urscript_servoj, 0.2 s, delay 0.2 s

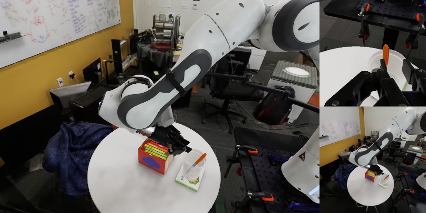R joints -8 47 18 -88 -16 75 0, 450 21 187, -79 -21 -57, -26 97 1, 31. Camera 486 473 668, 13 -81 -57, -98 -19 4
servoj([-0.1397, 0.8146, 0.3227, -1.5334, -0.2802, 1.3175, 0.0019])
rq_move(164)

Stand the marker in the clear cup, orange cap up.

halt
